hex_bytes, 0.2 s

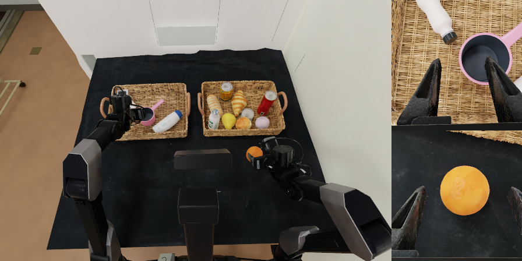R 259 786 289, -17 68 71, 97 0 22, 88. L -283 751 474, -10 69 72, 99 0 13, 50. Camera 884, -1 89 45, 100 1 0

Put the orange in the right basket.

7A580C8B47F37EB7FE00080080080080080080077C
